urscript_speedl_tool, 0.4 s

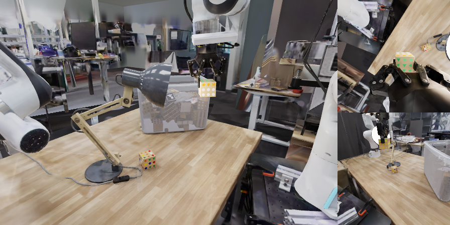R 146 149 701, 10 99 -2, -99 10 -2, 57. Camera 505, 0 35 94, 100 -1 0

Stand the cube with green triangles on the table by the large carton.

speedl(in_tool([0.111, -0.002, 0.049, 0.00, 0.00, -0.04]), a=5)
rq_move(206)
